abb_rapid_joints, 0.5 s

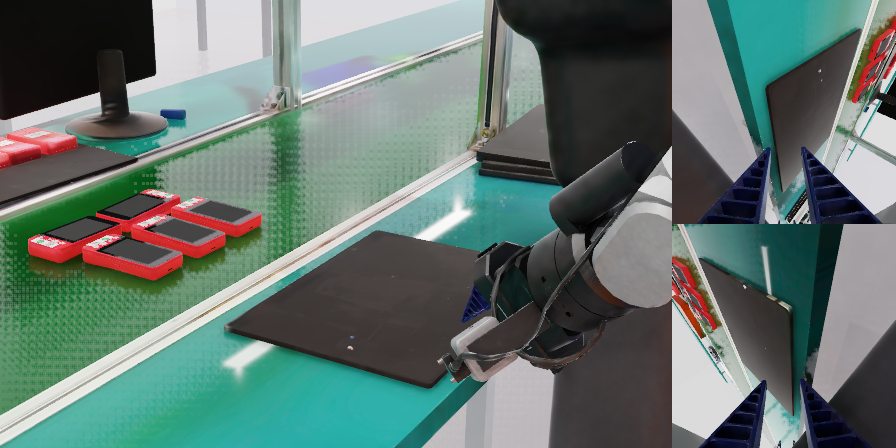R joints 59 -51 41 -121 -40 -23 -21, 36 -136 64, 70 37 -62, -67 4 -74, 32. L joints 65 47 -30 -125 28 -15 11, 54 165 64, 68 -36 -64, 67 -3 74, 31. Camera -285 1048 519, 46 -82 -35, -87 -49 0
T_ROB_R: MoveAbsJ [58.6,-50.9,41.0,-121.1,-40.1,-22.9,-21.1], vmax, fine, tool0;
T_ROB_R: g_MoveTo 32.2;
T_ROB_L: MoveAbsJ [65.2,47.3,-30.2,-124.8,28.3,-14.7,11.3], vmax, fine, tool0;
T_ROB_L: g_MoveTo 30.5;

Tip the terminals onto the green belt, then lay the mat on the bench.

Stop;
